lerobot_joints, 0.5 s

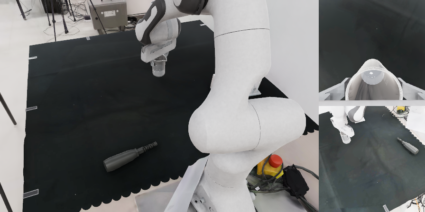R joints -10 39 7 -101 -8 139 23, 656 -36 111, -2 -1 -100, 41 -91 0, 66. Camera -240 299 750, 66 -25 -71, -34 -94 2
{"j1.pos": -9.5, "j2.pos": 38.9, "j3.pos": 7.1, "j4.pos": -101.3, "j5.pos": -7.6, "j6.pos": 138.9, "j7.pos": 22.7, "grip.pos": 84}

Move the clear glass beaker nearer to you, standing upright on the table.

{"j1.pos": -8.5, "j2.pos": 21.9, "j3.pos": 7.1, "j4.pos": -131.2, "j5.pos": -6.1, "j6.pos": 152.2, "j7.pos": 30.7, "grip.pos": 78}
